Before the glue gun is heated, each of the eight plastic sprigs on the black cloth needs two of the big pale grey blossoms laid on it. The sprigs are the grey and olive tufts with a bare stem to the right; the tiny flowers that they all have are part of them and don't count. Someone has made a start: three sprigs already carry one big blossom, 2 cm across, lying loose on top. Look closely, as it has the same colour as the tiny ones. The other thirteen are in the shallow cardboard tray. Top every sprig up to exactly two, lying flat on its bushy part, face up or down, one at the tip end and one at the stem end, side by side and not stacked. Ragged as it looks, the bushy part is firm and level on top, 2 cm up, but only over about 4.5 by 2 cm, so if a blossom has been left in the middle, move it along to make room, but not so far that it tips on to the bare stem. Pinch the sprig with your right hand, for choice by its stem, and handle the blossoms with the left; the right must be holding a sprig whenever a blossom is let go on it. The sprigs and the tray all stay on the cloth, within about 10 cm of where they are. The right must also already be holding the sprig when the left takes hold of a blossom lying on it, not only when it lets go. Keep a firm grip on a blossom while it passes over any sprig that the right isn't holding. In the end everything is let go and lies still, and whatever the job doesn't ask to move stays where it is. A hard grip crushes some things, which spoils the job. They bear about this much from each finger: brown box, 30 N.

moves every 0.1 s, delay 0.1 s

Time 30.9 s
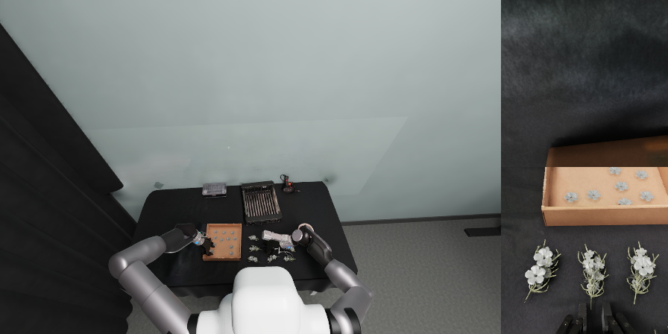C550 R511815365426567507509500600015e607756296 L442817362526597498509500600034e392699309

R498509499 L501507500
R499508500 L501504500
R499505499 L501503500500500500494
R500502500 L501503500500500500494
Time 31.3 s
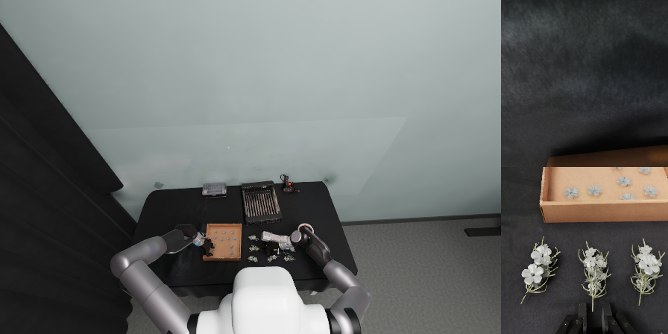C550 R511818365426567507509500600015e606757296 L442819362526597498509500600031e392700310

L501503499500500500488
L501503497500500500488
L501502496499501500488
L500502496499501500489
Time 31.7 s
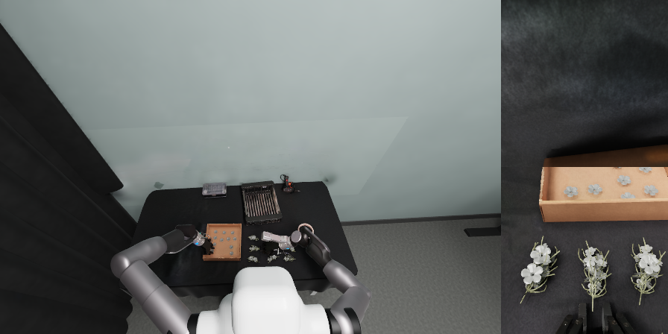C550 R511818365426567507509500600015e606757296 L442819362526597499509499600018e392700309

R500501499500500500494 L500493498499500500490
R500501499500500500494 L501484498500500500494
R500500500500500500492 L507477502501500500494
R500500500500500500494 L511477504501500500494
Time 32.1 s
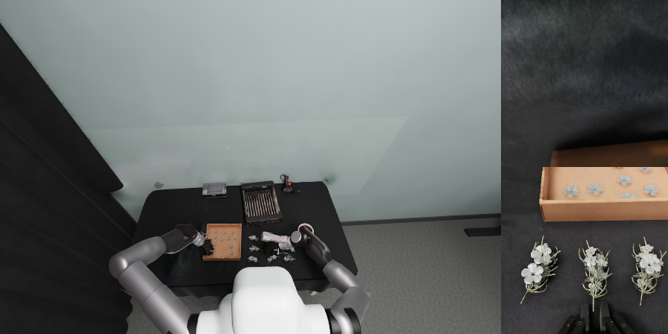C550 R511818365426567507509500600008e606757296 L443815361525597497509501600018e392698308

R500500500500500500495 L512479504501500499504
L510482504
L506489504
L506491503
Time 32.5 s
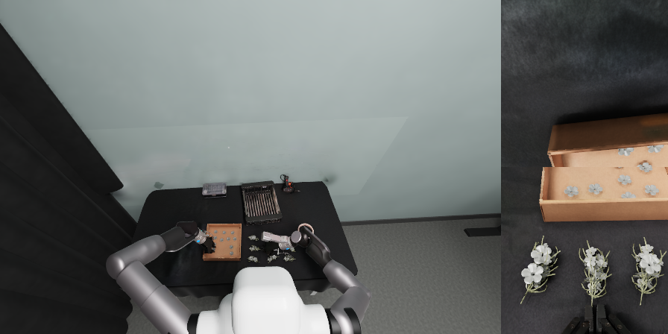C550 R511818365426567507509500600003e606757296 L446809361526597497509500600018e392696308

R500500500500500500504 L507492502
L508491503
L507491503
L508491503
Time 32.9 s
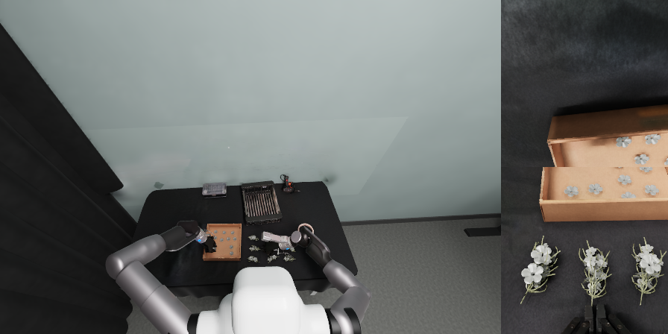C550 R511818365426567507509500600003e606757296 L448807361526597497509501600018e392695308

L508491503
L507492503
L505495503
L503497503
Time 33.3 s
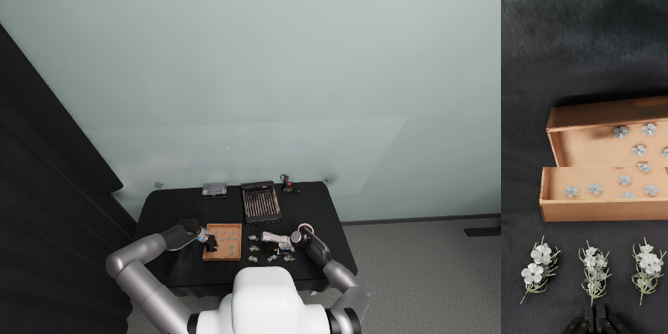C550 R511818365426567507509500600003e606757296 L450805362526597497509500600018e392694308

L502497502
L502497502
L502497502
L501498502
L501499502
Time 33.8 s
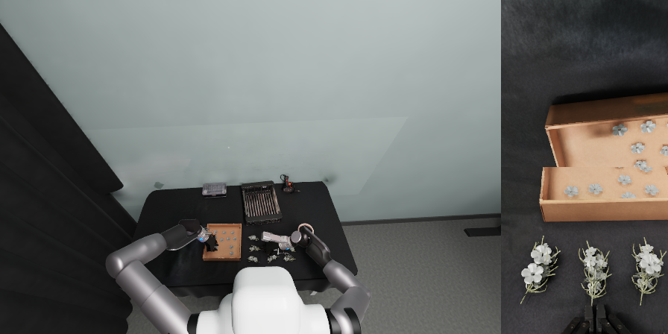C550 R511818365426567507509500600003e606757296 L450805362526597498509500600018e392694308

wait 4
L513500501
L525501501
L535502498
L537503498
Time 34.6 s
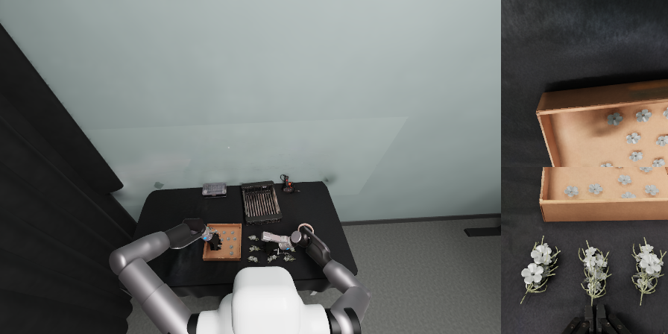C550 R511818365426567507509500600003e606757296 L458805363526597498508499600018e396694312

L538503498
L537503498499502500500
L538503498
L537503500
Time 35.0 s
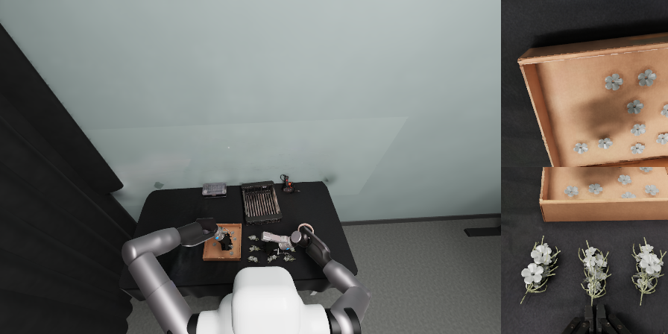C550 R511818365426567507509500600003e606757296 L475805364526596497510500600018e404695319

L537504500
L537504500
L538503499
L538504499500501500500
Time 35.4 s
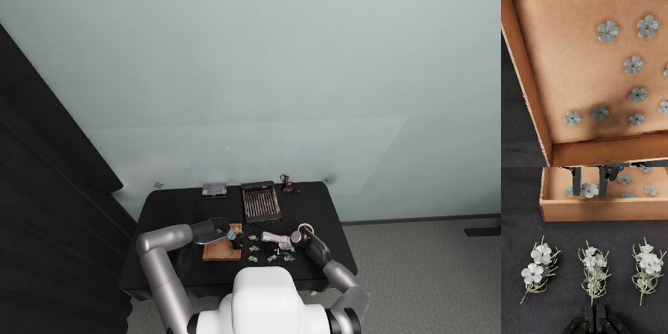C550 R511818365426567507509500600003e606757296 L488806364526596497510500600018e412697325

L537505500
L537505500e529505513
L533510499e528507512
L528516499
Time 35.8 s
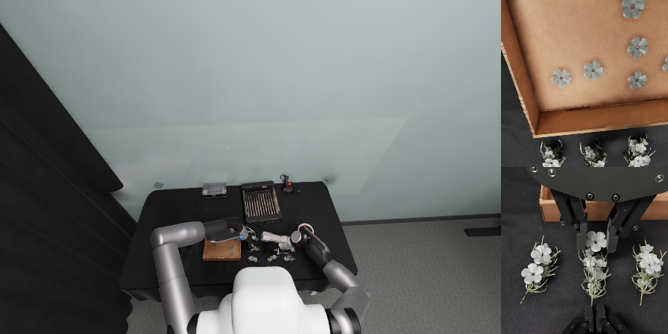C550 R511818365426567507509500600003e606757296 L503808365526596498510500599018e421700330

L516517498
L508514498
L501508499
L500505498
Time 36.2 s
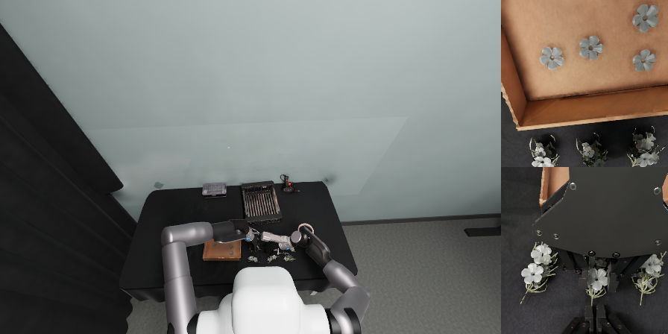C550 R511818365426567507509500600003e606757296 L507813365526596497510500599018e426703332

L499503499
L499502499
L499502500500501501514
L500502499500501501512
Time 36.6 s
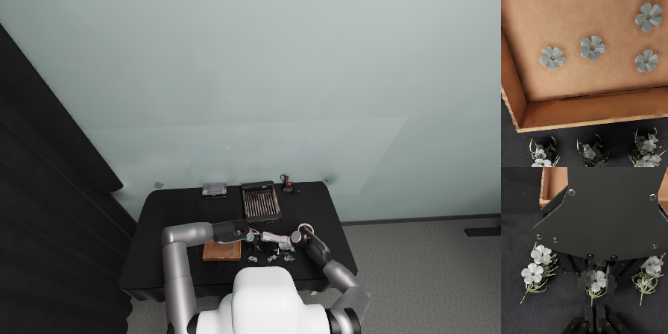C550 R511818365426567507509500600003e606757296 L507813365526597497511500599021e427704332

L500501499500500500509
hold
hold
L500499500
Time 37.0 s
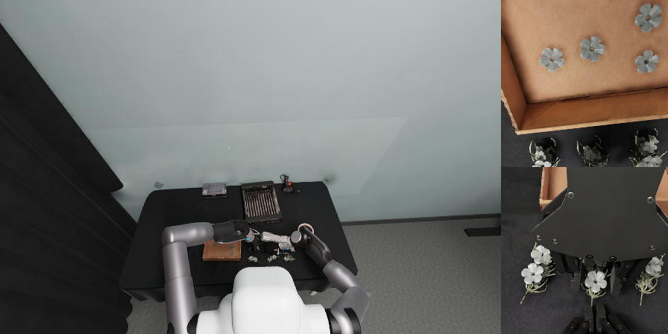C550 R511818365426567507509500600003e606757296 L507814365526597497511500599029e426703332

L493488501
L486477502
L474472508
L466474510
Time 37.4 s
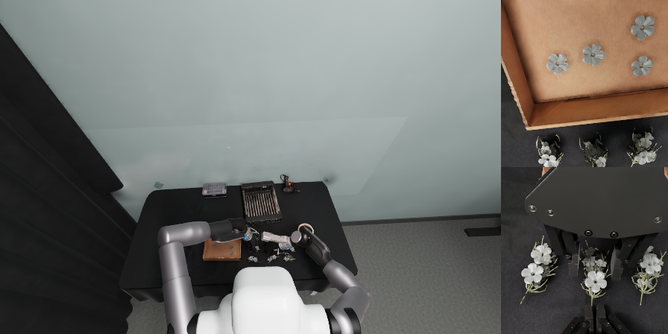C550 R511818365426567507509500600003e606757296 L502807365526596497511501599029e423700331

L475485508
L491495504
hold
hold
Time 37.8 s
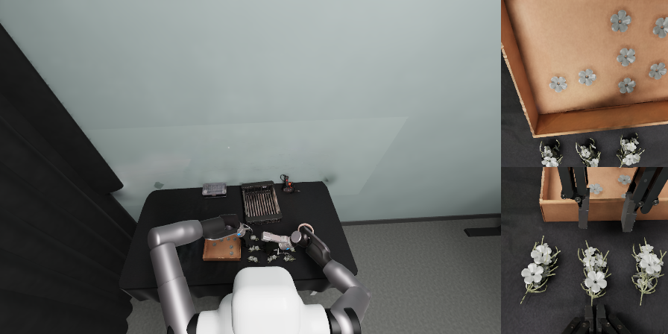C550 R511818365426567507509500600003e606757296 L496803367526597497510500599029e417696328

hold
L485499502500501500505
L470498504500500500505
L471498505
L473497504
L469497504
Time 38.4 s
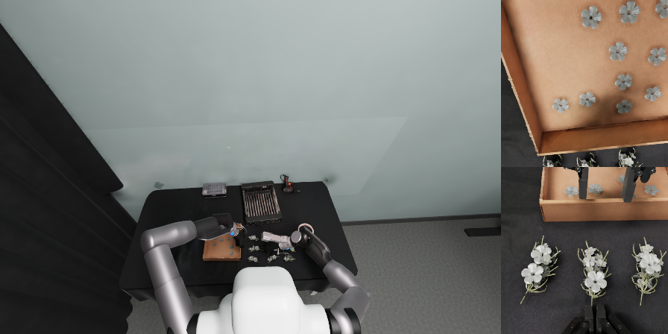C550 R511818365426567507509500600003e606757296 L486803367526596497511500599034e412694325

L469498505
L470498505
L467497505
L465497506
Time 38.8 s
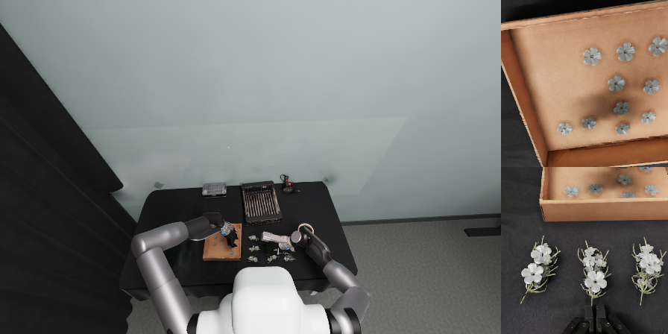C550 R511818365426567507509500600003e606757296 L472802369526596497511500599034e405693320

L467497506
L472497506
L474498506
L477499505
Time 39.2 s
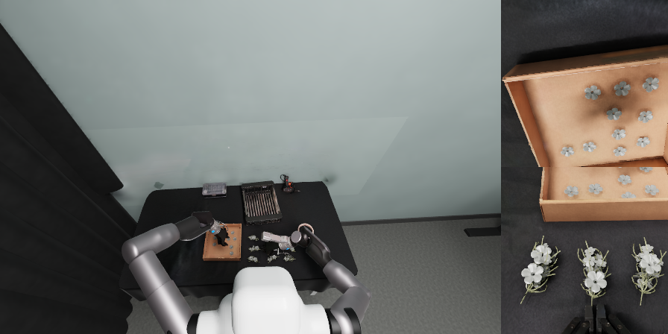C550 R511818365426567507509500600003e606757296 L461801370526596497511500599034e401692317

L478499504
L481501504
L483502504
L489502502
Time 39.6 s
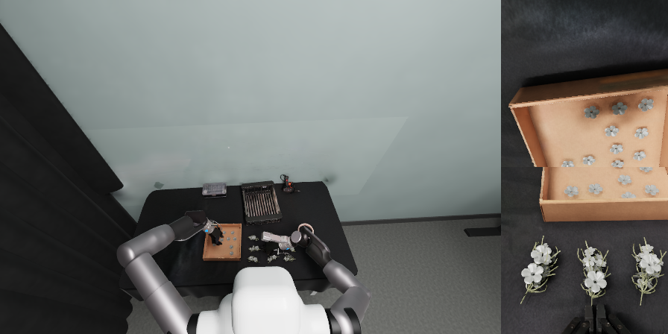C550 R511818365426567507509500600003e606757296 L455801371526596497511500599034e399692315

L491503501
L491504501
L491504501
L493504501
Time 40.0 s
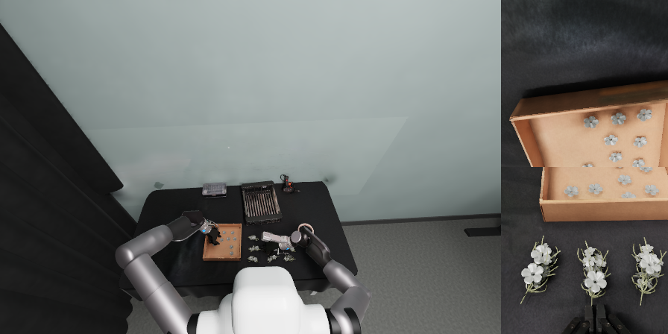C550 R511818365426567507509500600003e606757296 L452803371526597497511500599034e398693314

L494504501
L493504500
L493505500
L493506501
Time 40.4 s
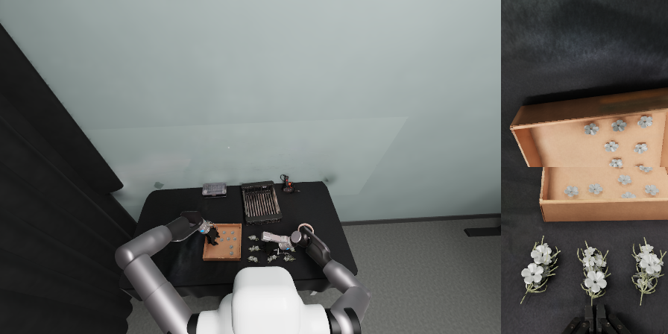C550 R511818365426567507509500600003e606757296 L450804372526597497511500599034e398694314

L495504501
L497502501
hold
hold
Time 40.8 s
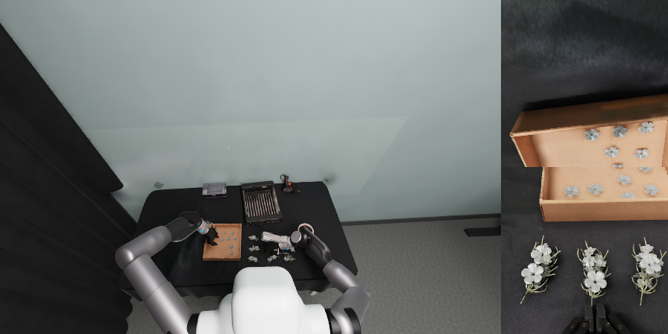C550 R511818365426567507509500600003e606757296 L449805372526597497511500599034e398695314

hold
L494511500
L490522500
L489530499
L492532500
L497524499
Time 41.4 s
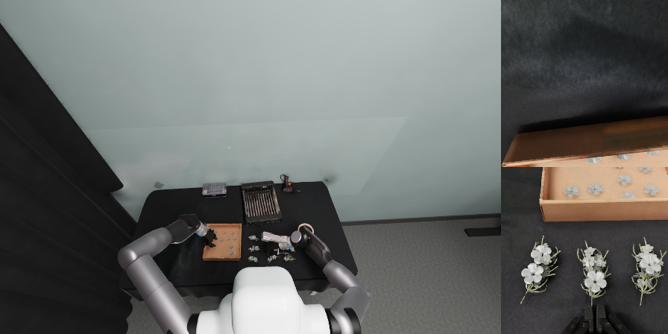C550 R511818365426567507509500600003e606757296 L445816372526596498510500599034e398699316

L499516499
L501508500
L501505500
L501503500500499500494
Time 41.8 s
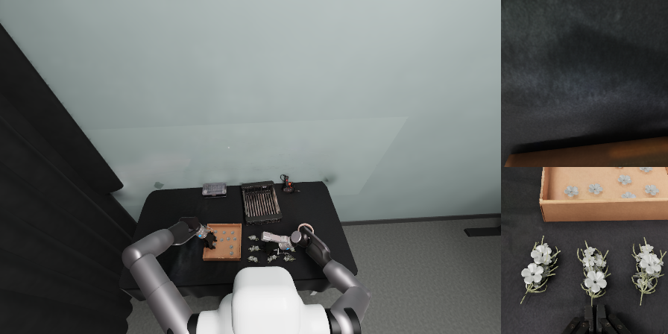C550 R511818365426567507509500600003e606757296 L445818372526596497510500599033e399702317

L501503500500499500494
L501503499500500501488
L500503498500500501488
L500502497499500500488
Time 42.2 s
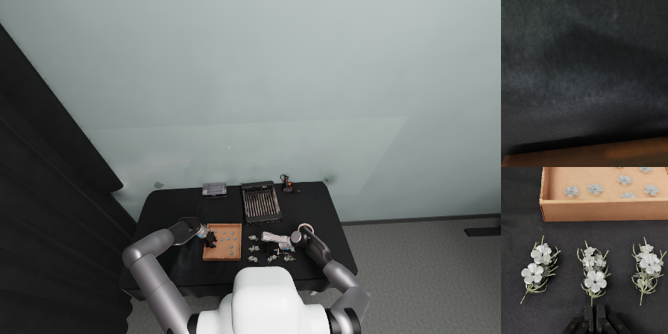C550 R511818365426567507509500600003e606757296 L445819373526597499509499600020e399702317

L500502497499500500489
L501493497499500500490
L501484498500500500494
L509472501501500500494
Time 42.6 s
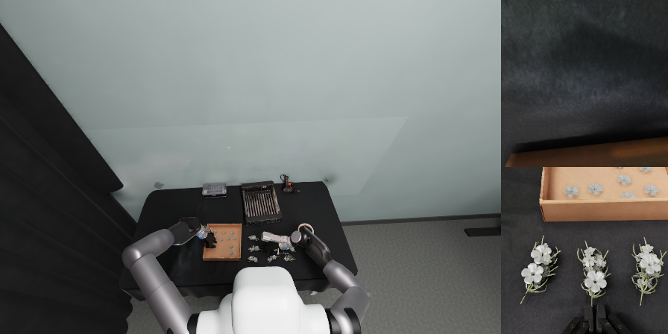C550 R511818365426567507509500600003e606757296 L445817371526597497510501600019e399700316

L516466502501500500494
L521469501501500499504
L520474501
L512485501
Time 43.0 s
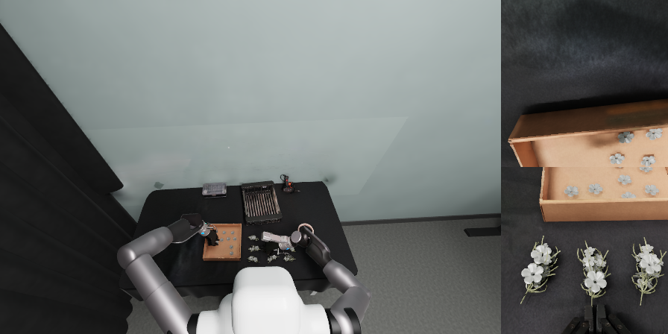C550 R511818365426567507509500600003e606757296 L452807370526597497509501600019e398695315

L506492503
L501497502
L501497502
L501497502
L501498502
L501498502
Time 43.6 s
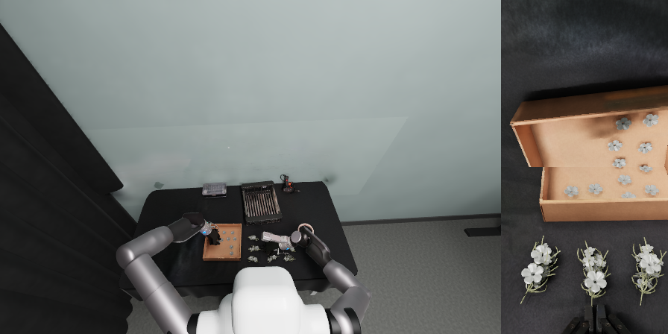C550 R511818365426567507509500600003e606757296 L453805371526597497509500600019e398694315

L501499501
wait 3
L513500499
L527501497
L537502494
L538504492
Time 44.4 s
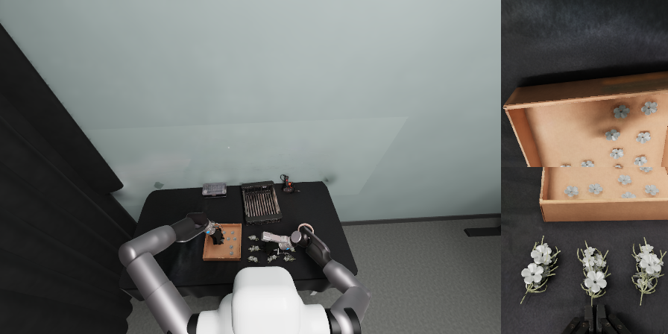C550 R511818365426567507509500600003e606757296 L461805370526597498508499600019e401694317

L538504492
L524503494
L524503494
L530504495
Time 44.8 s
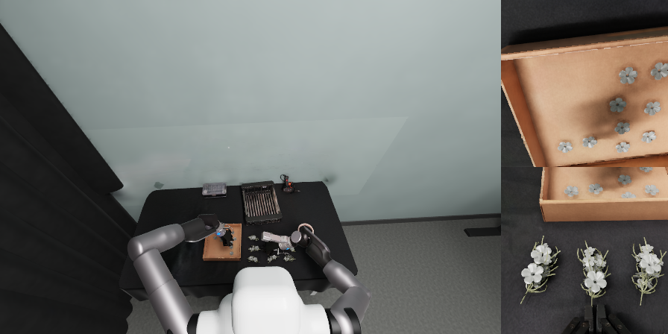C550 R511818365426567507509500600003e606757296 L472805369526597499508499600019e406695321

L539503492
L525503494
L525503494
L531505494
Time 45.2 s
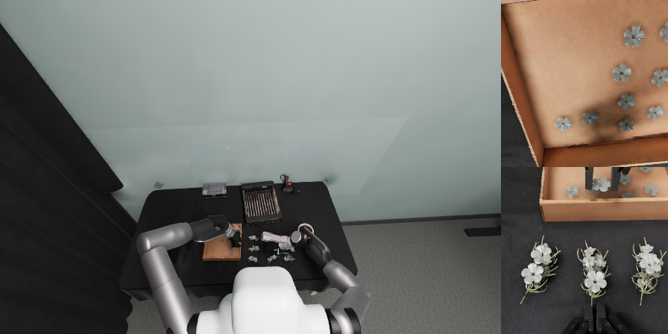C550 R511818365426567507509500600003e606757296 L484806367526597498508500600019e412696325

L539505492
L524504495
L521509496
L524515497
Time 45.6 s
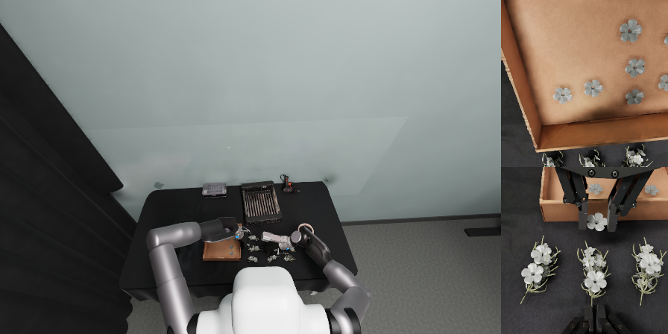C550 R511818365426567507509500600003e606757296 L495808366526597499509499600019e418699328

L521517495
L510515497
L502509499
L501505499
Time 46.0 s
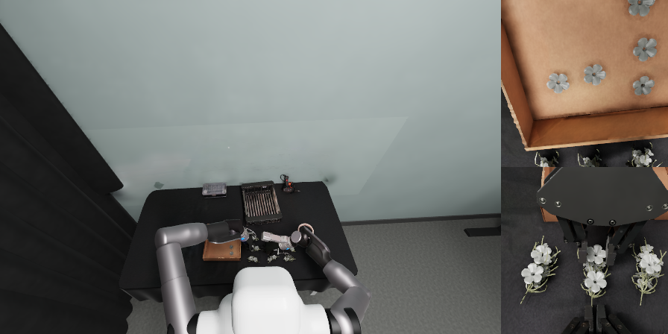C550 R511818365426567507509500600003e606757296 L501813365526596498509500600019e422702330

L500503500
L500503499
L500502499500501501514
L500502499500501501511
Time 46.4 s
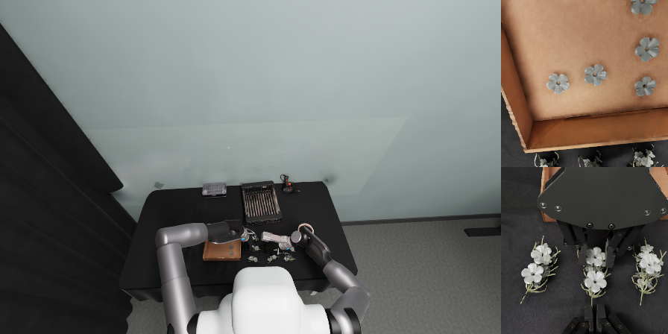C550 R511818365426567507509500600003e606757296 L501813365526597498509500600022e422703331

L500501500500500500508
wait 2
L499499500
L493488501
L486477503
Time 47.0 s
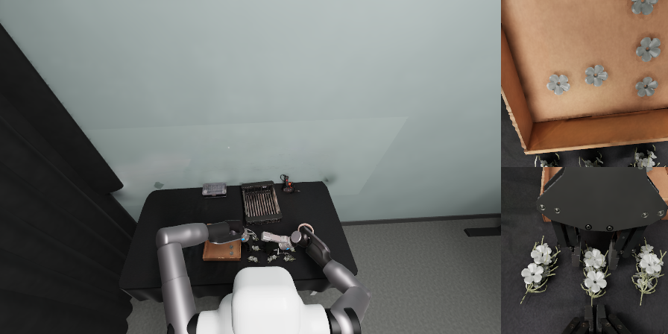C550 R511818365426567507509500600003e606757296 L500812364526597497510500600030e420701330

L474473508
L466475509
L476485507
L492494503
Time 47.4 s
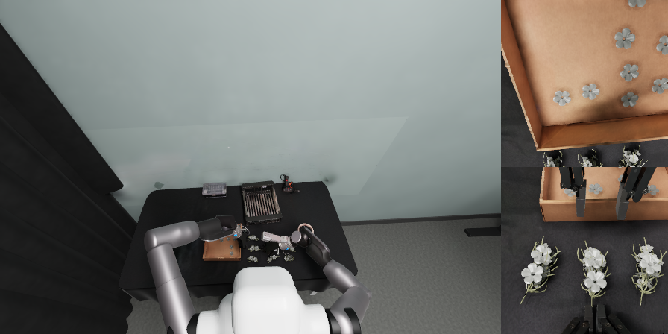C550 R511818365426567507509500600003e606757296 L490804367526597498509500600030e415696327

hold
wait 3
R500499500500500500514 L486498505500503500500
R500499500500500500513 L471497510500506500500
R500499500500500500510 L475498511500503501500
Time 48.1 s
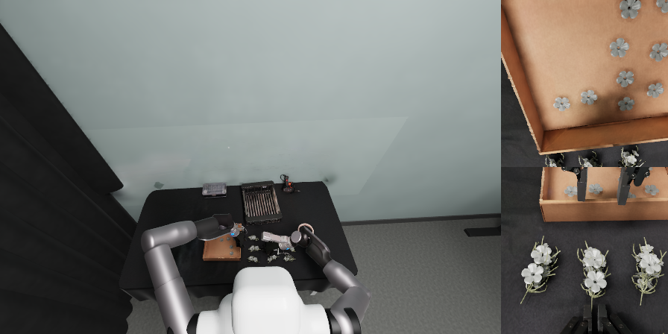C550 R510818365426567507509500600014e606757296 L485803368526596496515500599030e413695325

R501499500 L476498511500503501500
R501498500 L471498511500506500500
R501498500 L474498512
R502490500 L476498510501502500500
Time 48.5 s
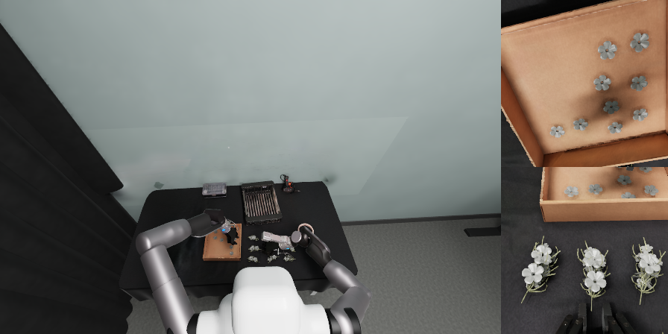C550 R511817365426567507509500600015e607756296 L475802372525597495520500598030e410694324

R504482500 L474498510501505500500
R505479503500504500500 L469498512500504500500
R505481506500508500500 L472498512500504500500
R503487508500508500500 L475499511500504501500
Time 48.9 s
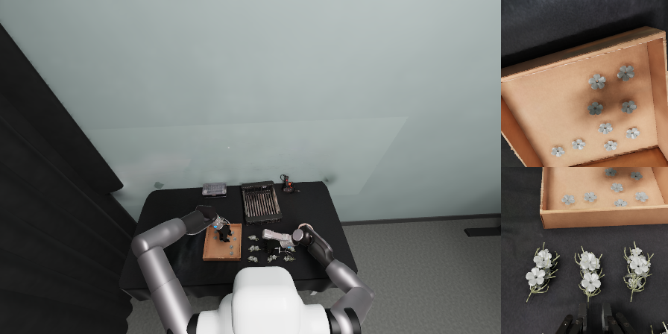C550 R512810366427567511515500599015e608755295 L465801375525596493528500596030e408694322

R502491511500508500500 L478499508500503501500
R501495513500507500500 L481500507500503500500
R500498512500506501500 L481502507
R499500511500505501500 L483504506500502500500
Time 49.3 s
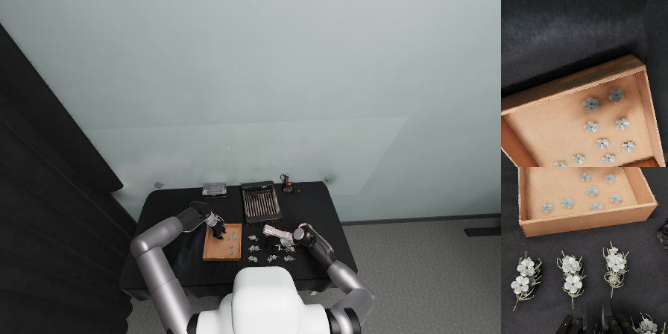C550 R513808371428567518525500597015e609755294 L457801378525597492532500595030e407694322

R500501510500505500500 L485504504
R500501509500505500500 L487505504
R500501508500504500500 L489506504e503501502
R499501505 L493505502e504499502
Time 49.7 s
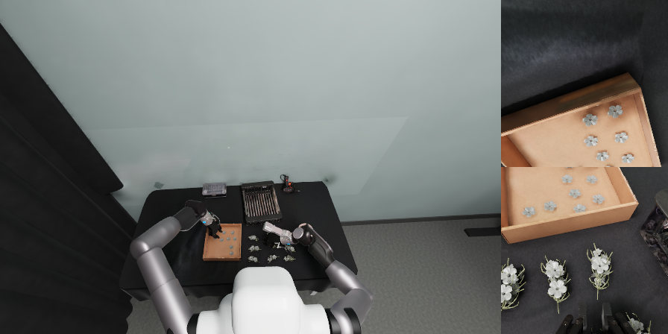C550 R513808375430567523531500595015e607756295 L452802379525596491533500594030e407696322

R499500504500502500500 L495504502
R500500506500503500500 L496503503
R500500505 L497503503
L496505502
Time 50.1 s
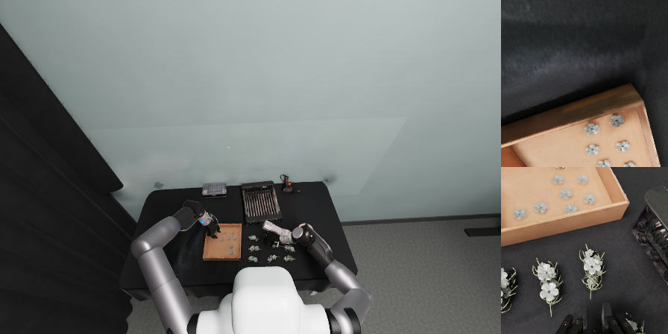C550 R513808377430567525533500594015e607757295 L450803380525597491533500594030e408696323

L496506502
L497505501
L500502501
hold
